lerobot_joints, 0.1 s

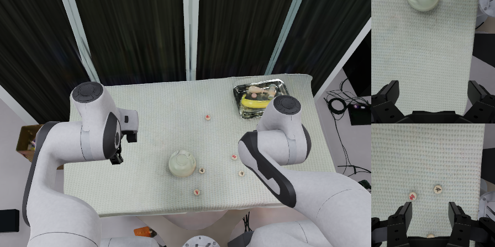R joints 1 -36 2 -166 2 130 48, 317 -231 214, 0 1 -100, -100 4 0, 46. L joints 0 -40 0 -153 0 113 44, 334 244 311, -1 0 -100, -100 0 1, 85. Camera -31 45 1164, 45 -2 -89, -8 -100 -2
{"right_j1.pos": 1.2, "right_j2.pos": -35.9, "right_j3.pos": 2.3, "right_j4.pos": -165.6, "right_j5.pos": 2.3, "right_j6.pos": 129.6, "right_j7.pos": 48.5, "right_grip.pos": 54, "left_j1.pos": -0.3, "left_j2.pos": -39.5, "left_j3.pos": -0.5, "left_j4.pos": -152.6, "left_j5.pos": -0.4, "left_j6.pos": 112.5, "left_j7.pos": 44.4, "left_grip.pos": 100}

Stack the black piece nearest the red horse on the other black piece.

{"right_j1.pos": 2.2, "right_j2.pos": -31.9, "right_j3.pos": 3.3, "right_j4.pos": -169.0, "right_j5.pos": 3.3, "right_j6.pos": 137.4, "right_j7.pos": 49.6, "right_grip.pos": 53, "left_j1.pos": -0.3, "left_j2.pos": -39.5, "left_j3.pos": -0.5, "left_j4.pos": -152.6, "left_j5.pos": -0.4, "left_j6.pos": 112.5, "left_j7.pos": 44.4, "left_grip.pos": 100}
